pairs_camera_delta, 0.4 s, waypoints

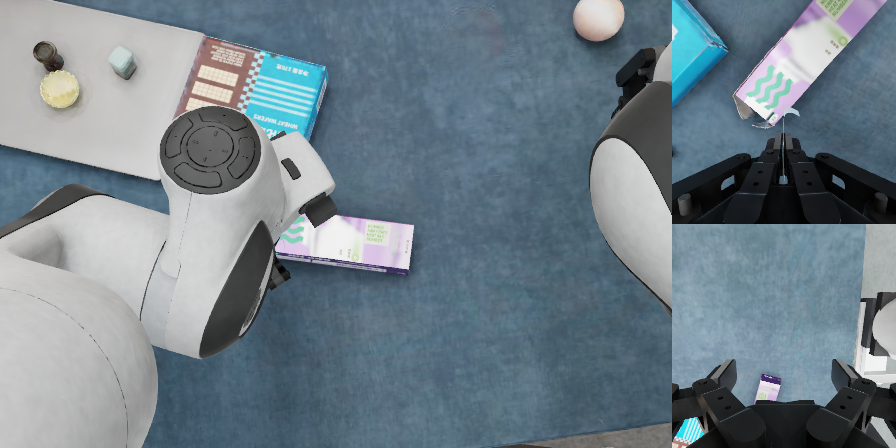R 250 -40 620, 3 29 96, 14 95 -29, 85. L -91 27 825, -2 24 97, 56 81 -19, 2. Camera 897, 0 -26 -97

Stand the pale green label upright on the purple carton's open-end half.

L: position x=+35 y=-25 z=+21 rotation rx=-1.2 ry=+3.7 rz=+11.0 grip=-2
